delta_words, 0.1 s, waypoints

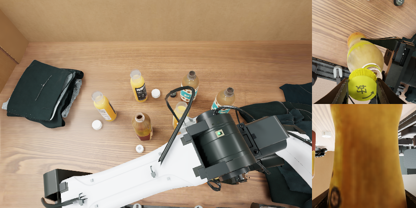R 128 624 87, -88 45 -13, 14 -1 -99, 64. L 104 496 93, 13 98 14, 91 -17 37, 29. Camera 752, -5 89 45, 100 6 0

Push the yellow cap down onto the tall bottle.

R right 0 close 16 L right 18 down 1 near 4 tipaway 2 cw 1 close 7
